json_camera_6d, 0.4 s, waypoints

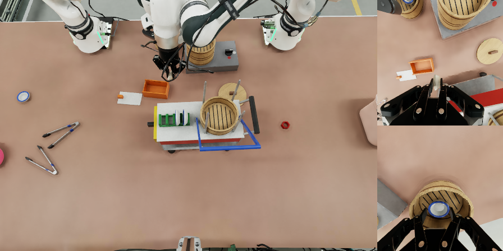R -106 -479 1147, 14 12 98, -88 -45 18, 70. L -75 -215 884, -1 46 89, 96 25 -12, 23. Camera 933, -2 -35 -94
{"right": {"position": [-0.106, -0.479, 1.147], "rotation": [-0.462, 0.886, -0.036, -0.875, -0.449, 0.181], "gripper": 0.070}, "left": {"position": [-0.075, -0.215, 0.884], "rotation": [0.275, -0.851, 0.446, 0.961, 0.250, -0.117], "gripper": 0.023}}

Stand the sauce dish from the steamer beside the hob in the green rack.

{"right": {"position": [-0.108, -0.477, 1.147], "rotation": [-0.463, 0.885, -0.040, -0.875, -0.449, 0.182], "gripper": 0.070}, "left": {"position": [-0.165, -0.214, 0.961], "rotation": [0.360, -0.822, 0.441, 0.933, 0.333, -0.141], "gripper": 0.000}}
